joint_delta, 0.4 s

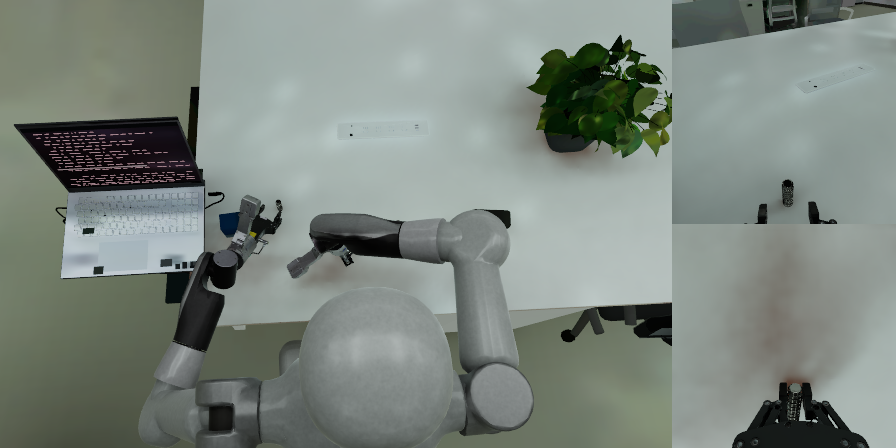R joints 86 4 -117 -78 19 49 59, 386 -3 18, 7 -16 -98, 90 43 0, 16. L joints -3 38 18 -102 -33 33 -6, 501 209 78, 77 -35 -54, -43 -90 -1, 45. Camera 51 46 1277, 32 -2 -95, -4 -100 1

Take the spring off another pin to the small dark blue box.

R514619520394523585469484 L426446555611534465486499
